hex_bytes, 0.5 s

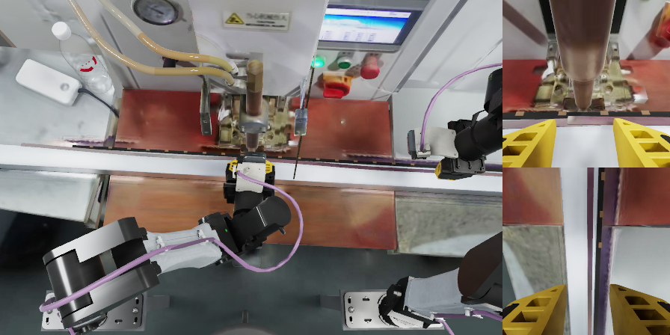R 378 743 246, -13 99 1, 4 0 100, 31. L 8 815 262, 6 36 93, 100 -2 -6, 46. Camera 877, 1 95 30, 100 -1 0

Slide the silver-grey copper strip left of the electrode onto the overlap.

800800800800800800A66811801839800800800823
